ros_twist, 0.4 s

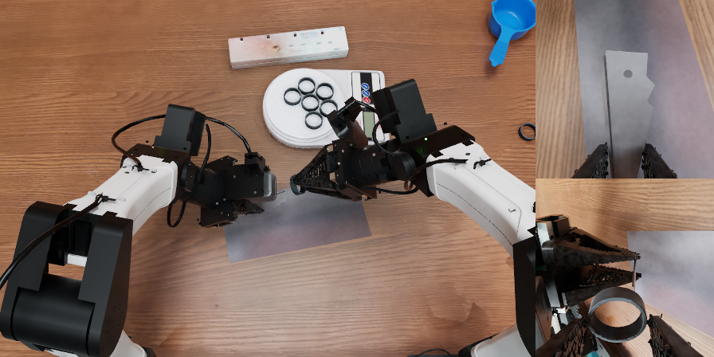R 289 -5 114, -1 81 -58, -2 -58 -81, 31. L 279 73 51, -1 -67 -74, -100 0 1, 17. Camera 21 46 901, 33 1 -94, -2 -100 -1

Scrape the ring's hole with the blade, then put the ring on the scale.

right_twist: {linear: {x: 0.000, y: 0.000, z: 0.000}, angular: {x: 0.00, y: 0.00, z: 0.00}}
right_gripper: {position: 0.000}
left_twist: {linear: {x: 0.001, y: -0.006, z: 0.006}, angular: {x: 0.00, y: 0.01, z: 0.01}}
left_gripper: {position: 0.000}
